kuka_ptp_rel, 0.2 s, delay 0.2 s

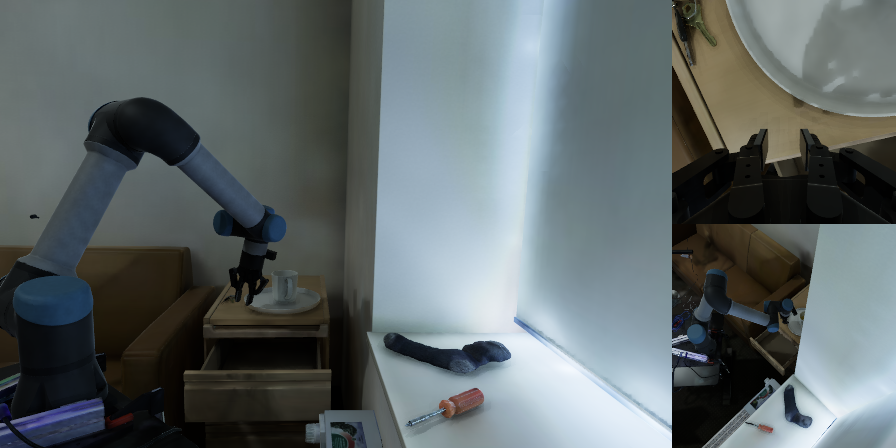R joints -180 -60 100 -123 -79 -22, 585 180 254, -12 20 -97, 35 -91 -22, 30. Camera -278 -852 670, 79 61 -13, 61 -79 2

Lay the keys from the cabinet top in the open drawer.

PTP_REL {A1 4.81, A2 2.45, A3 -4.53, A4 -0.09, A5 -3.41, A6 2.78}
GRIP(29.6)
